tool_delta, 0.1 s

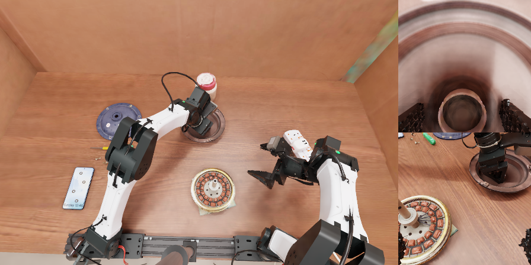R 193 636 255, -76 50 42, 49 1 87, 96. L 25 806 481, 28 91 32, 75 0 -66, 62. Camera 825, 1 88 48, 100 -1 0

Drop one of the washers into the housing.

R500500500500500500501 L492495434499500497501
